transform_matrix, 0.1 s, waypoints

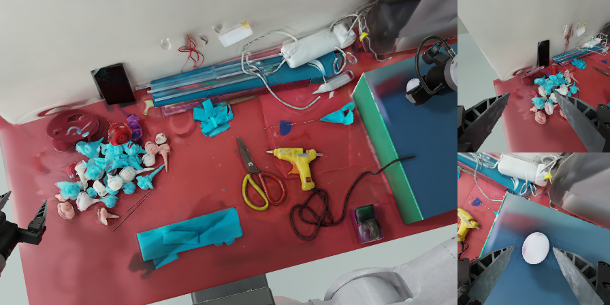R 417 -526 184, 21 10 -97, 42 -91 -1, 65. L 357 379 200, 73 -34 -59, -44 -90 -3, 78. Camera 111 -6 1274, 23 -5 -97, -23 -97 0
right matrix: 0.882 0.421 0.211 0.417 0.408 -0.907 0.104 -0.526 0.235 -0.006 -0.972 0.184; gripper: 0.065
left matrix: 0.519 -0.441 0.732 0.357 -0.285 -0.897 -0.339 0.379 0.806 -0.033 -0.591 0.200; gripper: 0.078

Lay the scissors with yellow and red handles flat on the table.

right matrix: 0.831 0.510 0.223 0.414 0.488 -0.860 0.150 -0.488 0.269 -0.016 -0.963 0.210; gripper: 0.060
left matrix: 0.505 -0.514 0.694 0.347 -0.341 -0.857 -0.387 0.324 0.793 -0.041 -0.607 0.186; gripper: 0.067
